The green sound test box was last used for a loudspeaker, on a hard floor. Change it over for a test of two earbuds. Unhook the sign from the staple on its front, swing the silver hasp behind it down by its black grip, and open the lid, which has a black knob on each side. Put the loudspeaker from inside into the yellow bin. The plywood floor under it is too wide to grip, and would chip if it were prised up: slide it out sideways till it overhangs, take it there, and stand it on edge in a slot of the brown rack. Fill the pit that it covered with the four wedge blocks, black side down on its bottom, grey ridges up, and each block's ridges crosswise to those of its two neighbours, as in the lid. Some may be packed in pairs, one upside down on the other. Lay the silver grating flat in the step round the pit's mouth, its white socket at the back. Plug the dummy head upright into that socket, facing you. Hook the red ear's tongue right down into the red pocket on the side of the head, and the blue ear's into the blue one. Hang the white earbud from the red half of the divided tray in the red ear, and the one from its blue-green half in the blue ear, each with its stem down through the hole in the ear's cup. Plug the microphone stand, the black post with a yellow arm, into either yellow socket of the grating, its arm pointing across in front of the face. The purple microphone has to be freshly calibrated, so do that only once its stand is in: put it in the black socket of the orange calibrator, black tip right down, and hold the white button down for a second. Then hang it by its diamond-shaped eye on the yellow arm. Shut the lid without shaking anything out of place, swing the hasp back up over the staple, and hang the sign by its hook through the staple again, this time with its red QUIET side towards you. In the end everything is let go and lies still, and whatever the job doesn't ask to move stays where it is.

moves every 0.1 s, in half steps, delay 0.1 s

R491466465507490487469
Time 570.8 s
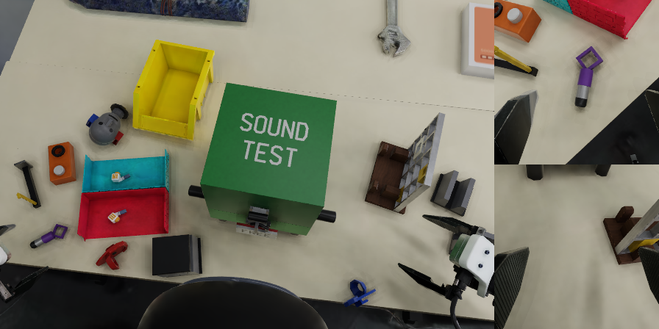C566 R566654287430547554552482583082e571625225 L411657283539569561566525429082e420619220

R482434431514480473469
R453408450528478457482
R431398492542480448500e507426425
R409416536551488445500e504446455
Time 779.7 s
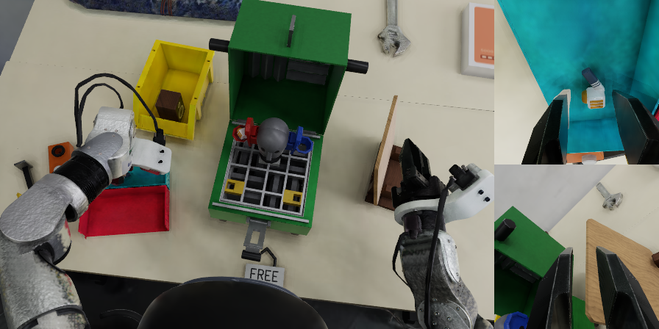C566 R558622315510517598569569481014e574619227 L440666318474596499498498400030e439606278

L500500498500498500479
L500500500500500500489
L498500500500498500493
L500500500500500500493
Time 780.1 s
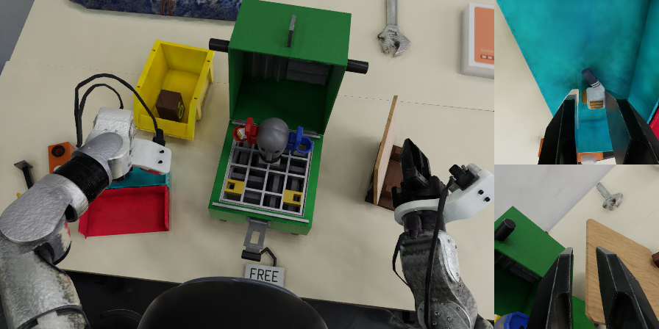C566 R558622315510517598569569481014e574619227 L440666318473596499498498400017e439606278

L500500500500500500493
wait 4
R477494494514494479513 L502472500
R453488488528488457513 L504444500500500498490
R432484482539482442507 L528434494498492478490
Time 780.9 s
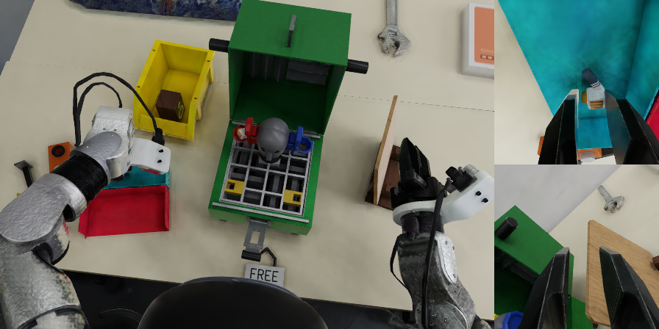C566 R557621315510513599574566484022e573621227 L440664318474596498498498400017e439605278

R424484479543480438500 L551440485494484460490
R419488475543480436500 L575446481491478443490
R417492473543482436500 L585446482490476435490
R413494470543482436500 L587446482488476431490
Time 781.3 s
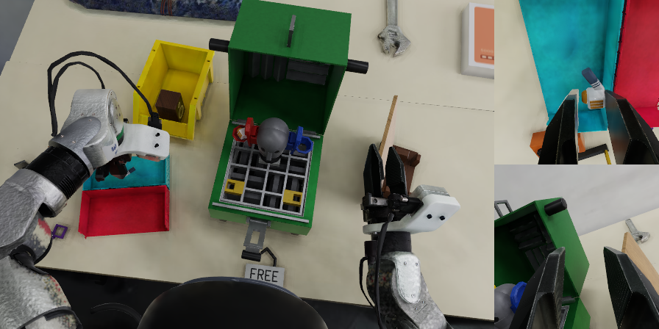C566 R545618312499486599593536506026e570626226 L447654315496600493507493401017e435600276

R413496468543482438500 L587446480486476429490
R409496466545482438500 L587444480484478429490
R409498466545482440500 L585442480484478429490e485494487
R408500464545484440500 L583438483484478429490e487496489
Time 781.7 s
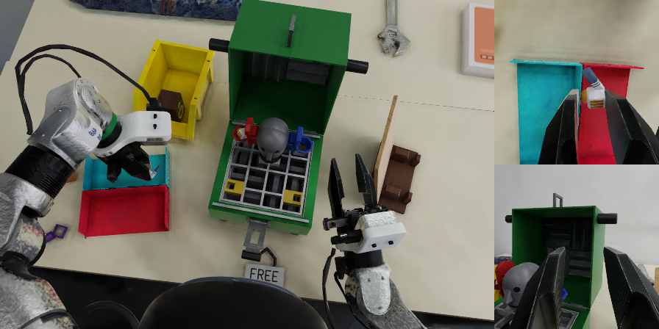C566 R531616307481464591598496519026e567630226 L461646311537592486516478404017e433600274

R408502464545484442500 L579438481482478429490
R406504464547484444500 L581436483480482428490
R408506464549482443500 L577432485478484428490
R437508473531488465500 L573428490478484430490
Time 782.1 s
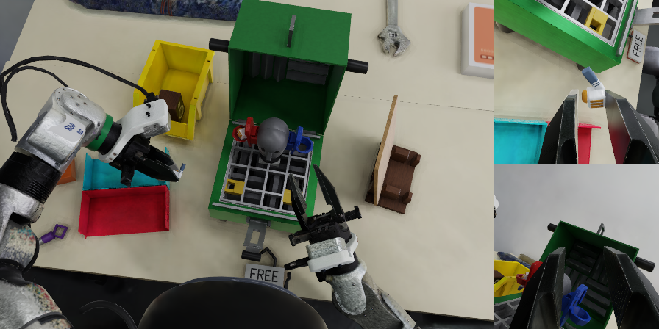C566 R516615302458451576587456520026e564633230 L474637308572567483516460410017e431602273

R469508485513492485500e488510501 L571426490478484430490
R489504493 L568426492476486430490
R496500496 L568422492476490428490
R496498496 L562424495474490428490
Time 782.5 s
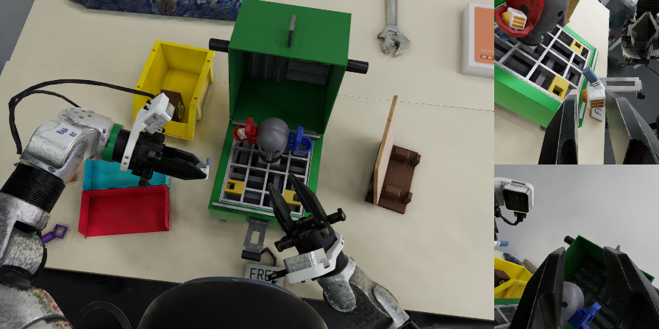C566 R510616299449449569580443518026e562635231 L486628306594531483505441419017e431607271

R496498496 L556424497474488430490
R496500496 L554426497472488430490
R496500496 L552424499472490430490
L549422504472490430490
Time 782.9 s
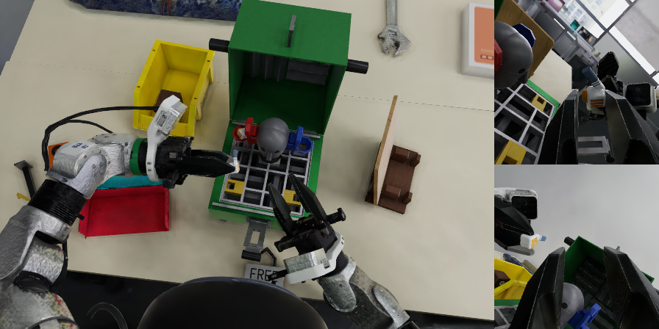C566 R510616299449449569580443518026e562635231 L496619305599489489484429432017e434616270

L545422508472490430490
L525442508484492453490
L505464506494496476490e518522496
L494480503501498494490e506508497
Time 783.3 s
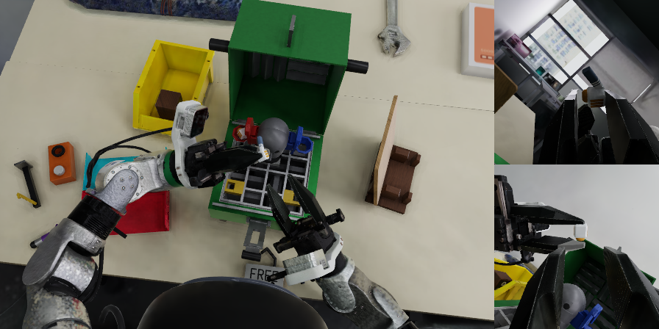C566 R510616299448449569580444519026e562635231 L504610306590457498464427441017e440625269

L498488498
L498490498
L498492498
L500492496
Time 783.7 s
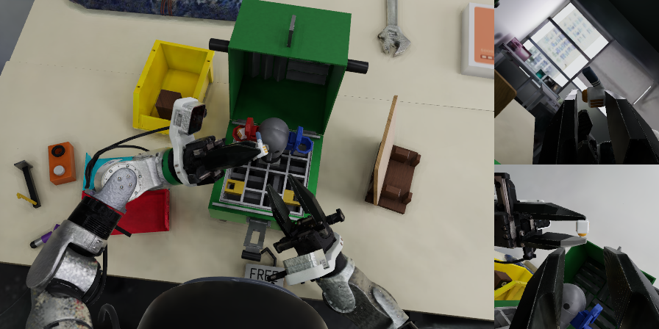C566 R510616299448449569581444519026e562635231 L503609306590456499464428441017e440626269

L500494498
L500496498
hold
hold
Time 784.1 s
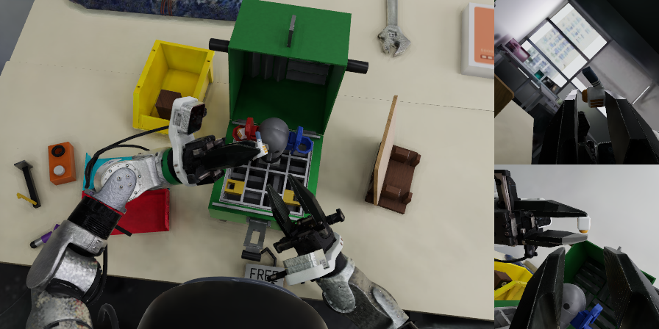C566 R510616299448449569581444519026e562635231 L503608306589455498463429441017e440626269

hold
R487486517500502500500
R475472532500504502500
R468464545
R468468547
R479482532
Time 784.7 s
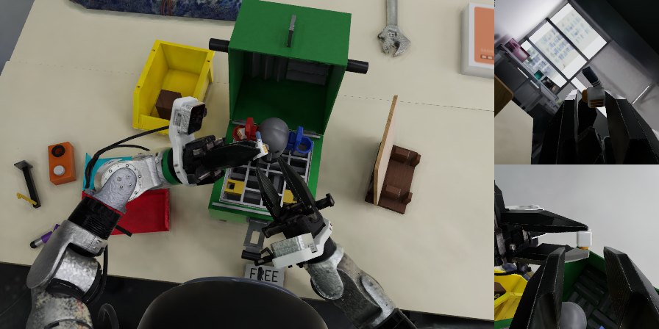C566 R505611304450448569582445518026e559636236 L503608306589455498463429441017e440626269

R491494517
R499502506
hold
hold
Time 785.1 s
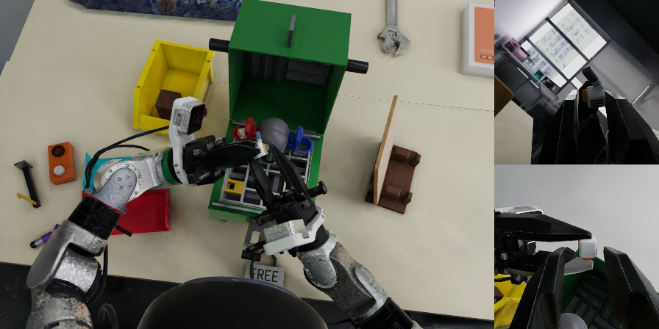C566 R504609307450449570582445518026e557637239 L503608306589455498463429441017e440626269

hold
R500498502500500500482
R500500502500500500482
R500500500500500500491
R498500500500498498494
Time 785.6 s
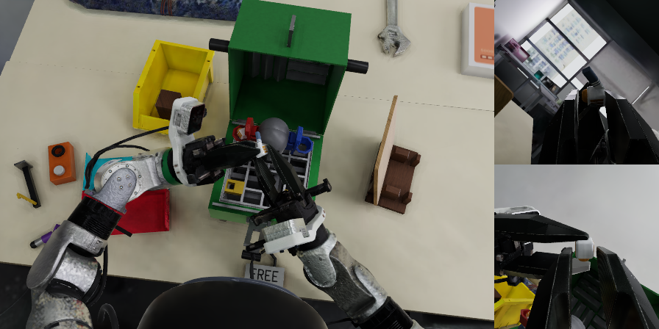C566 R504609307451448570582445517014e557637239 L503608306589455498463428441017e440626269

R498500500500498498494
R498502500500500498494
hold
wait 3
L500500500500500500521
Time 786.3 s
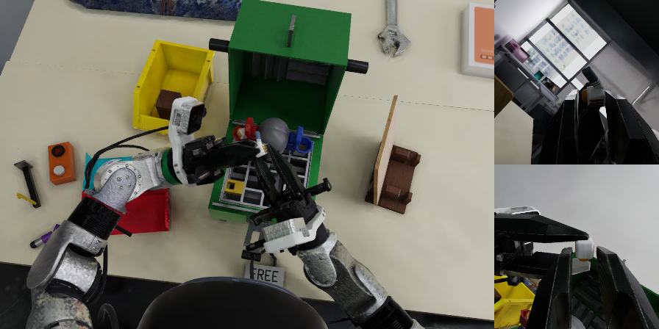C566 R504609307451448570582445517014e557637239 L503608306589455498463429441017e440626269

L500500500500500500521
R504498500 L500500500500500500514
R504496500
R504496500 L472514500e497508490
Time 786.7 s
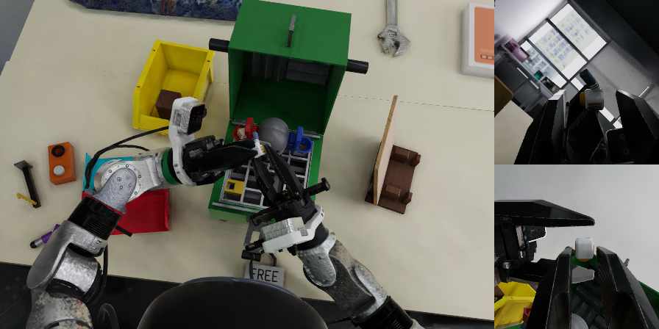C566 R503610307450450570581444518014e557637239 L503608306589455498463429441036e440626269

R502498498 L446528501e487506485
L422528521497482514500
L415522538494464529500
R517506531479496488490 L418512545493452537500
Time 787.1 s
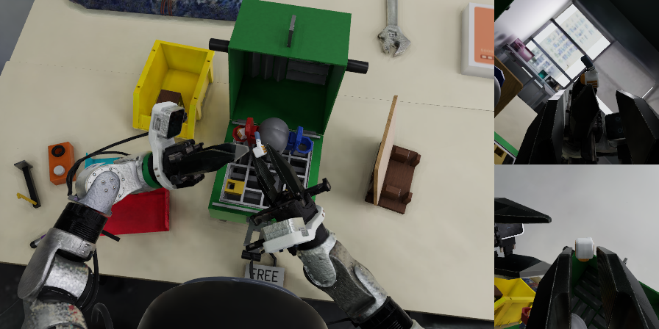C566 R504609307450449570582445518014e558636239 L494613308591460504470426440036e436625265

R534514563458494476490 L424506547493448539500
R553514582441494471490 L424506547492446541500
R555512581437492473490 L422508547492444541500e470494456
R558512571434492476490 L418508545493444539500e478502460
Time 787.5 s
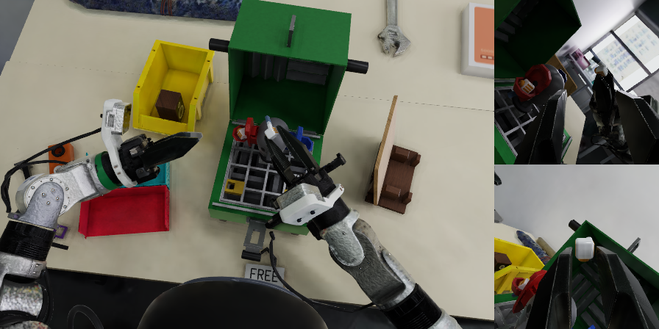C566 R509613317441476577570438535014e564629243 L480616315593486534510420441036e426621257

R562512565434492478490 L412506544496442541500
R569514548430496480490 L407510540496440545500
R569510536430496482490 L407508536494440543500
R566512514429498486490 L436498524498460526500e499508484
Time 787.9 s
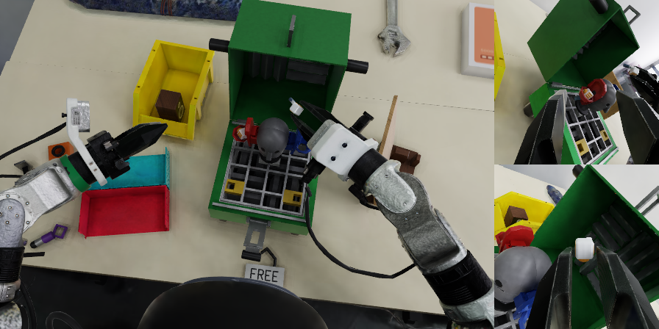C566 R518616327436518574557447562014e570616250 L466620322576512564549425455036e423621251

R564514500429502488490 L467492513501480512500e510518499
R549530482427502488490 L484496505500494504500
R538538473427502490490 L486500503501496506500
R507548463427500494490 L490502501
